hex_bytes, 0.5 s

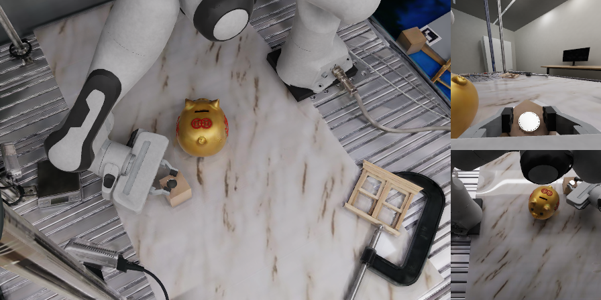R -100 915 364, 94 20 -27, -28 1 -96, 36. Camera 985, 3 90 44, 100 -4 0

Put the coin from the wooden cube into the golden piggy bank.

7FE8077FE800800800899
